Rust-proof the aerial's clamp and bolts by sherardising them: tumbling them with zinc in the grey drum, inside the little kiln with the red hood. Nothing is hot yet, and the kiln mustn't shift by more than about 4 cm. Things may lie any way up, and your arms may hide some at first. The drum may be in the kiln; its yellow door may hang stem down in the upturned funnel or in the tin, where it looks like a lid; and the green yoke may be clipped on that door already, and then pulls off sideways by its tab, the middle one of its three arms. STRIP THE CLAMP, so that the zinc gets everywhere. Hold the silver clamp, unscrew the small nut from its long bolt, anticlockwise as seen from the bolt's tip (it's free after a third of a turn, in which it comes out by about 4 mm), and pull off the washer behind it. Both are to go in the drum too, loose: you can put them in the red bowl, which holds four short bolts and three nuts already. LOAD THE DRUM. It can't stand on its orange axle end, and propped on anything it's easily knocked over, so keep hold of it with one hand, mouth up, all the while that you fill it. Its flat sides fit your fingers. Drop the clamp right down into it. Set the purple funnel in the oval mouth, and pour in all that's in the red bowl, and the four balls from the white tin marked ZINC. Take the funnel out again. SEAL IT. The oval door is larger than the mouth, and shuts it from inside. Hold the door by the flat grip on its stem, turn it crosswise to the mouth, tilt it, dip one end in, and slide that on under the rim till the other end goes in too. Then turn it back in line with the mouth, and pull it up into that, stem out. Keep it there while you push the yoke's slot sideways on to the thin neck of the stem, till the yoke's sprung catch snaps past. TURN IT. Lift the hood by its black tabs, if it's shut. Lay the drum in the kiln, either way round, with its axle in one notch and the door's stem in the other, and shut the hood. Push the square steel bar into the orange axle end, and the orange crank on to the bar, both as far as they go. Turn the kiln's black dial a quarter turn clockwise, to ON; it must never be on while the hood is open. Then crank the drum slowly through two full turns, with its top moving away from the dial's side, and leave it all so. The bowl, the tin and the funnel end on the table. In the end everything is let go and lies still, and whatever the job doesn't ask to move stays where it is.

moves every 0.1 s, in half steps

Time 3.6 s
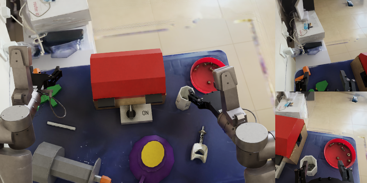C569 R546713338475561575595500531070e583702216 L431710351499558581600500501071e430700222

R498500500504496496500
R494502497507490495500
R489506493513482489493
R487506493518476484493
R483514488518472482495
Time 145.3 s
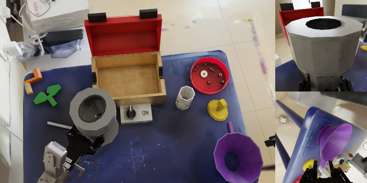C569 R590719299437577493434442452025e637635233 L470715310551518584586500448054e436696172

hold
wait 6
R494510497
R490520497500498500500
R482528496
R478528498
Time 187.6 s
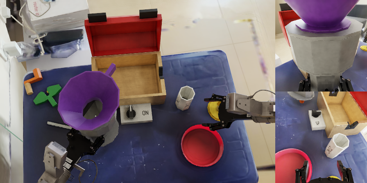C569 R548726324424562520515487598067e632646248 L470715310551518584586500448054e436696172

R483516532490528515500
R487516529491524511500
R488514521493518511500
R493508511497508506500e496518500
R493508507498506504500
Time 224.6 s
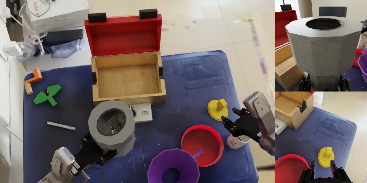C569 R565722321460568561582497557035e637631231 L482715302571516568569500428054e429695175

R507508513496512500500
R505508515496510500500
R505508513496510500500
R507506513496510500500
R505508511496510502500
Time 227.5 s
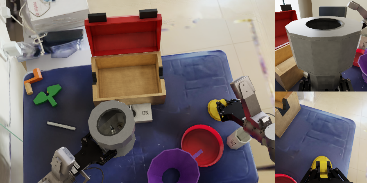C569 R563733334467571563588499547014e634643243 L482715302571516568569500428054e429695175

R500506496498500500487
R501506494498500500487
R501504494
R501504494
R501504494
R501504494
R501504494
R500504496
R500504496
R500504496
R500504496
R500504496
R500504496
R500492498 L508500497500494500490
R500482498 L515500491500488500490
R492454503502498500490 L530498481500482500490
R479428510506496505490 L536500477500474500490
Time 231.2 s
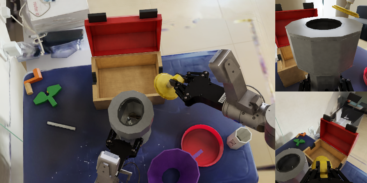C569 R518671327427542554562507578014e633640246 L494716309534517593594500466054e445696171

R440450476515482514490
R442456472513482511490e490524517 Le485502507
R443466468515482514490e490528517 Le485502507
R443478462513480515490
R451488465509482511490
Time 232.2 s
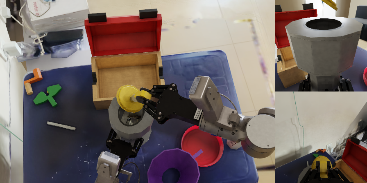C569 R499665314411521539540501591014e630647251 L494715309534516593594501465054e443697171

R487502491504496504490
R487498493504496502490
R489498493504496502490
R489496493506496505490
R489498493504496504490
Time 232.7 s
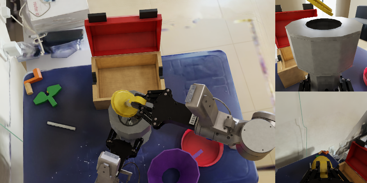C569 R496666311409518536537500593014e629648252 L494715309534516593594501465054e443697171

R492498495
R496494500 Le489502505
R498492502 Le489502505
R498492502
R498492504
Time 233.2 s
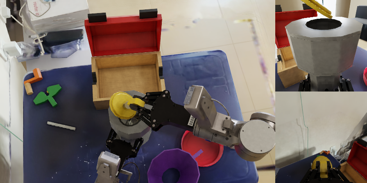C569 R495666310408518536536500593014e629649252 L494715309534516593594501465054e442697172

R500494504
R500494502
R500494504
R500496504
R500496502
R502496502
R502496502
R502496504
R500496504
R500494504
R502494502
R502494502
R500496504
R500494504
R500494502
R500494502
R502494504
R502494504
R500494502
R500494502
R500494504
R504500504504498502490 L498502502
R506504505506498505490
R512520503
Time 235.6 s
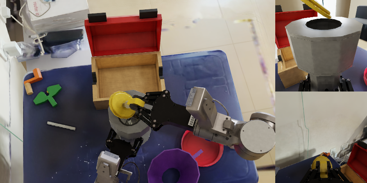C569 R495667310408515535535499594014e629649252 L494715309534516593594501465054e442697172

R518530500
R520530498
R520526498
R516520498
R514518499
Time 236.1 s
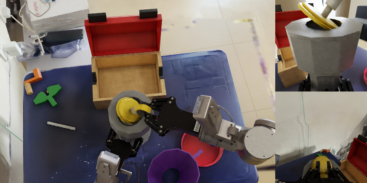C569 R499673309408515535535499594014e631648249 L494715309534516593594501465054e441697172

R512514499499500494490
R510512501497500488490
R504498502496500483490
R500488504496500481490
R497484506496500481490
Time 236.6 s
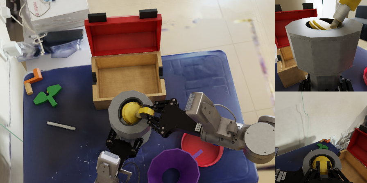C569 R501677308411531534535500594014e631647249 L494716309534517592594501465054e441697172

R493484505496500481490
R489484507496500481490
R485486507496500481490
R483488506498498482490
R483488508496498481490
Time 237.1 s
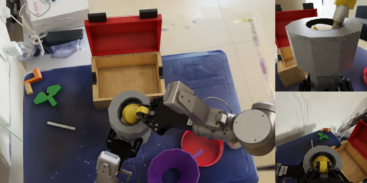C569 R499678309419550530535500594014e627648257 L494716309534517592594501465054e441697172

R483488512496500481490
R481488514496500481490
R477488512496500481490
R475484514498500484490e452508554
R477482512497498486490
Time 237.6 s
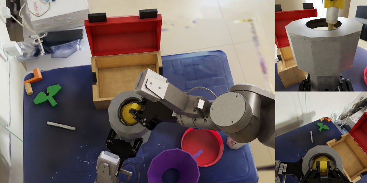C569 R495678310430567526535500594014e617649270 L494716309534517593594501465054e441697172

R479484512497500490490
R483484512499500492490
R489488507500492496490e492466517 L500500500500504498490
R495488506502484500490e508458505 L500500500500510498490
R505494509502476500490 L498500500500516500490
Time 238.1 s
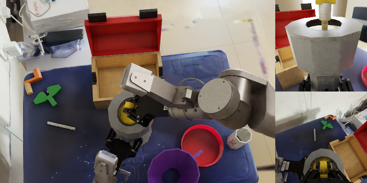C569 R492677310431571518525500597014e612645276 L494715309539516591592499461054e439697173

R503494508502470500490 L498500500500522502490
R505496509502468500490 L496500502502524502490
R503494508502466500490 L494502503502522502490
R503494510502466500490 L494504503500522502490
R499494508502466500490 L494504503500524502490
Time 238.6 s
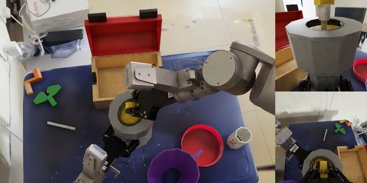C569 R492677310429570495492500600014e611639278 L495715308558516580581499442054e429697179

R499494506502466500490 L493502505500522502490
R499494506502466500490 L493502505500522502490
R499494508502466500490 L496504504500524502490
R497496506500466500490 L491504505500522502490
R497496506500466500490 L491504505500522500490
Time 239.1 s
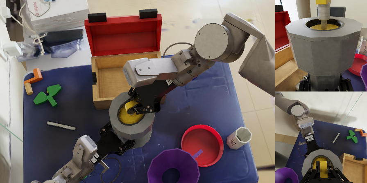C569 R492677309435570471459500591014e604635283 L494715309574516566566500425054e421696187

R499496506502466500490 L493502505500522500490
R497494506502472500490 L493504505500516502490
R497494506502480500490 L493502505500512502490
R498496504502490502490e485480507 L498502502500506500490
R498496504e496480502 L498502502
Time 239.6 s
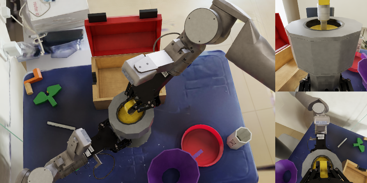C569 R492677309441570460443499582014e597633287 L493715309581516557557501418054e417696193

R501496506 L500504500
R500494504 L498506500
R498496504 L498504500
R498496504
R498494502
R498494502
R498496502
R498496502
R498496502
R498496502
R498496502
R500496502
R500496502
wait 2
R500496500
R498494500
R498492500
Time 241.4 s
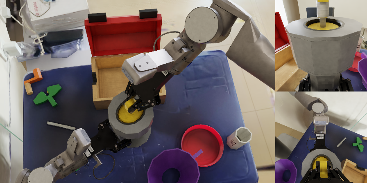C569 R492676309441570460443499582014e596631287 L493715309581516557558500418054e417696193

R498490500e496470502
R500488500e496464500
R502490502
R500490502
R498488500
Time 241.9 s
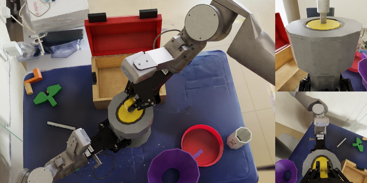C569 R492674309442571460443499582014e596627287 L493715309581515557558500418054e417696193

R498490500e496482500
R498492502e496482500
R500494502 L500504500
R498492502
R498492502
R498494502
R498494500
R498492500
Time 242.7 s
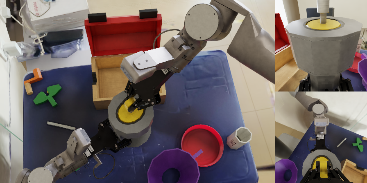C569 R492674309442571460443499582014e596625287 L493715309581515557558500418054e417696193

R498492500 L500502500498500500517
R498492502 L500502500498500500517
R498492502 L500500500500502500513
R498494500
R500496500
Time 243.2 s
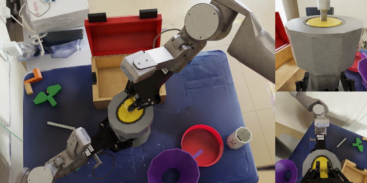C569 R492674309442571460443499582014e596624287 L493715309581516556557500418069e417696193

R500496500
R498494500
R498494500
R498496500
R506494505
R511494509
R521494516
R526494521e504480496
R524494520e502474496
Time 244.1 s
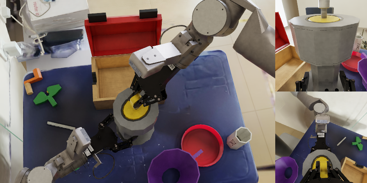C569 R496673312441570459442499582014e597623287 L493715309581516556557500418069e417696193

R522494518
R517494514
R515496512
R513496511
R513496511e496478498
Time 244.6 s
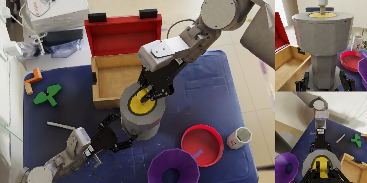C569 R500673314441570460443499582014e598621286 L493715309581516556557500418069e417696193

R513496511e496474498
R511496511
R504496504
hold
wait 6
L492504503500492500500
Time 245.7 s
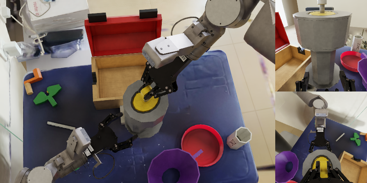C569 R502672316441570460443499582014e598618285 L493715310581516557558500418069e417696193

L481508506498486500500
L465516511496474502493
L452522515496466502493
L449526511494464499495
L446526513494462499500
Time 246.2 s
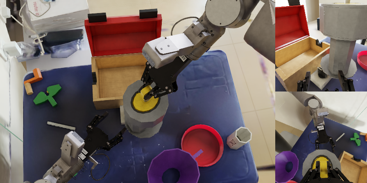C569 R502672316441570460443499582014e598618285 L482719314563518576577499437063e421696185

L455522512496466500494
L461520508496472500495
L459520510494470499495
L454522514494466501500
L452524513496464502500
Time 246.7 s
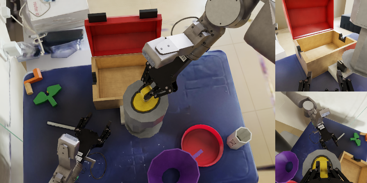C569 R502672316441570460443499582014e598618285 L470724317537522590593498462056e429697179

L448524513496462500500
L455524510494468499492
L465520509496476500492
L459522512496470500495
L448526513494464499500
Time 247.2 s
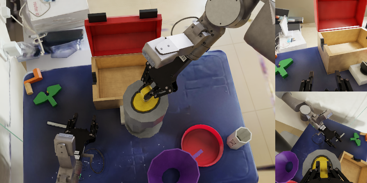C569 R502672316441570460443499582014e598618285 L458730321510525596600497491048e440699178

L455524512494466499500
L457520512496470500500
L454522514496468500500
L446524515496462502500e521514534
L452524515496464502500e510514539
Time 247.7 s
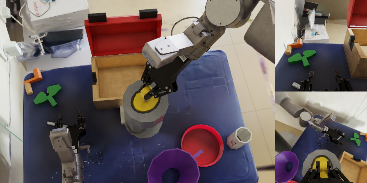C569 R502672316441570460443499582014e598618285 L445735324479528593597498523048e449702183

L466518515496474502500
L473514511498478500500
L483510506498486500500e488506521
L485510505498490500500e476504520
L483506506498490502500
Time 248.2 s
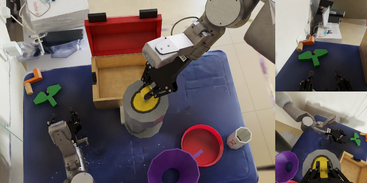C569 R502672316441570460443499582014e598618285 L439738326464530588593499538048e449704189

L485508505498488500500
L487508505498490500500e488504519
L486508503498490500500e478504520
L485504505500492502500
L489504505500492502500
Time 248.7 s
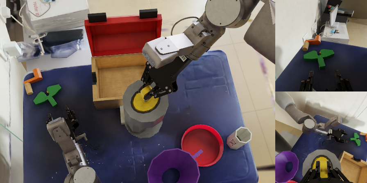C569 R502672316441570460443499582014e598618285 L435739327457531585589500546048e447704194

L492506503498494502500
L496502502e485500511
Le481500506
hold
hold
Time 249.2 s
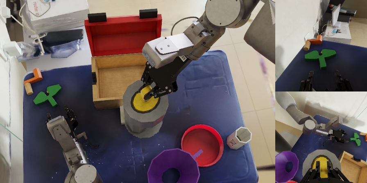C569 R502672316441570460443499582014e598618285 L434740327455531584588500547048e446705196

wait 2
L495504506
L491506511500498500500
L486510523
L485510529e481502534
L485508527e477500534
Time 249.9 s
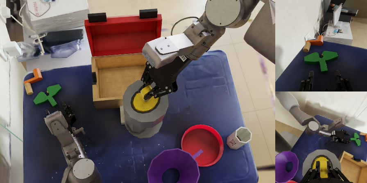C569 R502672316441570460443499582014e598618285 L432742332454532583588500548048e444705200

L490502517
L495504514
L495506514
L493506513
L493506513e484498519
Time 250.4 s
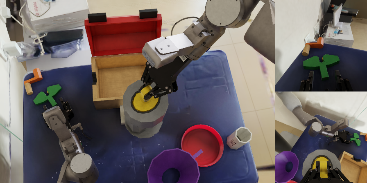C569 R502672316441570460443499582014e598618285 L430743335454532583588500548048e442705204

L493506513e482498518
L493502513
L495502510
L500502504500500500460
L500502500500500500460
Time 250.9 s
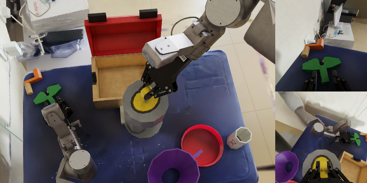C569 R502672316441570460443499582014e598618285 L428743337454531583588500548026e440705207

L500502500500500500466
L500502500500500500484
L500502500500500500485
L500502500500500500485
L500502500500500500485
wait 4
R510502501500504498490
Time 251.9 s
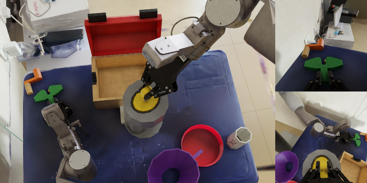C569 R502672316441570460443499582014e599618284 L428743338454531583588500548016e440705207

R522502500500508498490
R546506501500518500490
R566510501500526500490
R572512499500526498490e572496445
R562508498500522498490e559496450
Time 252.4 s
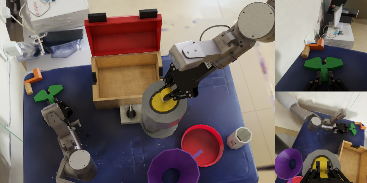C569 R515673316435571472459499591014e612618276 L428743338454531583588500548016e440705207

R551506497500518500490
R528506499500510500490
R524506498500510500490
R526506499500510498490
R528506501498510498490
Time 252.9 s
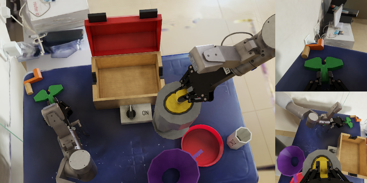C569 R522674316433571479469499595014e620619268 L428743338454531583588500548016e440705207

R520504500500508500490
R516504500500506500490
R516506500500506500490e510492485
R516506500500506498490e510492485
R518504500500506498490
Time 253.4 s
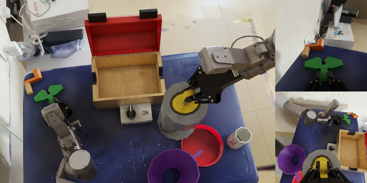C569 R526674316431571482474499597014e622619265 L428743338454531583588500548016e440705207

R514504499
R508506499
R502504498
R502504498
R502504500
R502504500
R502506500
R502506500
R502504500
R502504500 L500490500
R502504500 L500480500
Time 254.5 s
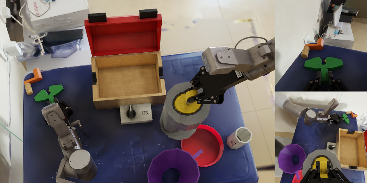C569 R528674316431571483475499597014e624619263 L429743338454532583588500548016e440705207

R502506500 L514452501502506500490
R502506500 L523430506504514500490
R500504500 L539424510506526503490
L549428511506532505490
L553438509506534505490
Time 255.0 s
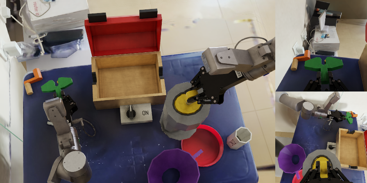C569 R528674316431571483475499597014e624619263 L439729340472530591596501529016e433703203

L555444511506534503490
L553454511506534505490
L553460511506532505490
L529472507504518502490
L525478507506518503490
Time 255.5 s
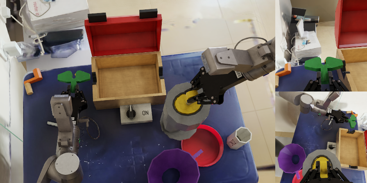C569 R528675316431571483475499597014e623619263 L451721342496527596600502504016e425701203

L533484507506522503490
L529484507504520502490
L518488506502510502490
L514488505504508502490
L518490506504512502490
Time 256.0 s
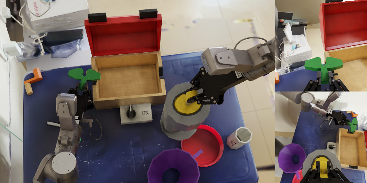C569 R528675316431571483475499597014e623619263 L458720343509526596599503490016e421699204

L514492505504510502490
L512490505504508502490
L514490503502508502490
L512490505502508502490
L514492505504510500490
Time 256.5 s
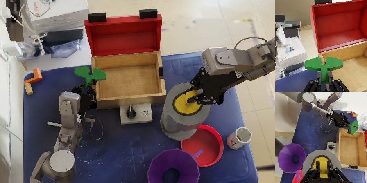C569 R528675316431571483475499597014e623619263 L462719343517525595598505481016e419698206

L508492503504506500490
L500494502
L498492502
L498492502
L498494502
L500494502
L500492502
L500492502
L498492500
L498492500
L500492502
L500494502
L498494500
L498494502
L500494502
L500494500
L500492500
L500492502
L500492502
L498494500
L498494502
L500492502
L500492500
L500492500
L500492502
L498494502
L498494502
L500494500e525512488
L500494500e550522479
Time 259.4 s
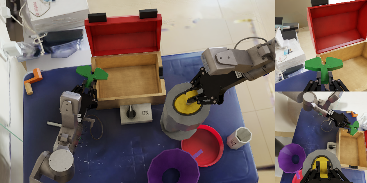C569 R528675316431571483475499597014e623619263 L463719344519524595598506479016e421699205

L498496500e563524476
L494494501e566522478
L494494501e568518481
L494494501e570516483
L496494500
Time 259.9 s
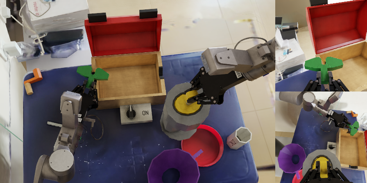C569 R528675316431571483475499597014e623619263 L463719344519524595598505479016e437704200

L494494499
L496492502
L498492502
L498492502
L498492502
L498492502
L500492502
L500494502
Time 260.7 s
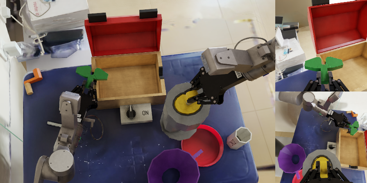C569 R528675316431571483475499597014e623619263 L462719344519524595598505480016e438704200

L500496500
L500496500
L500496500
hold
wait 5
L510482501500504500490
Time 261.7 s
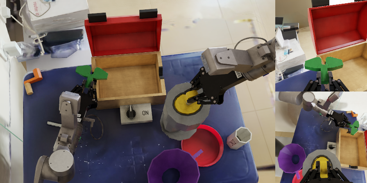C569 R528675316431571483475499597014e623619263 L463718344519524595598505479016e438704200

L520466502500508500490
L542434500500518500490
L559412498500524498490
L565398494504528498490
L569404489502530498490
